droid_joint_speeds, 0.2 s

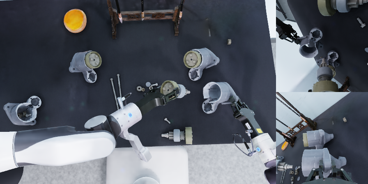R joints -39 46 8 -112 80 7 6, 402 -286 109, 87 37 -33, 8 -77 -63, 19. L joints -74 42 105 -116 51 17 -24, 415 -47 178, 54 -69 -48, 19 66 -73, 63. Camera 294 10 868, 16 5 -99, 4 -100 -4

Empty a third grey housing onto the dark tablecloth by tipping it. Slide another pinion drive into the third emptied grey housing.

[0.00, 0.00, 0.00, 0.00, 0.00, 0.00, 0.00, 1.00, 0.01, -0.18, -0.02, 0.08, 0.01, 0.06, -0.04, 0.69]
